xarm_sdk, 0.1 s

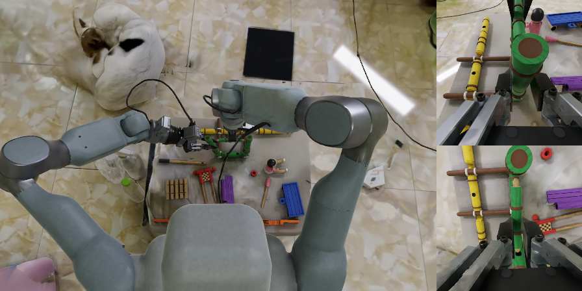R 440 -54 162, 0 1 -100, -100 1 0, 11. L 439 0 121, -1 -85 -52, -100 0 0, 20. Camera -4 -2 1285, 35 -1 -94, -1 -100 0
right.set_servo_cartesian([440.5, -53.7, 162.4, 180.0, 0.3, -90.4])
right.set_gripper_position(92)
left.set_servo_cartesian([439.0, -0.4, 121.4, 179.7, -58.5, -90.0])
left.set_gripper_position(166)

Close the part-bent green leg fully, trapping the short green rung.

right.set_servo_cartesian([439.5, -53.7, 154.4, 179.9, 0.7, -90.3])
right.set_gripper_position(0)
left.set_servo_cartesian([439.0, -0.4, 121.4, 179.6, -58.5, -89.9])
left.set_gripper_position(76)
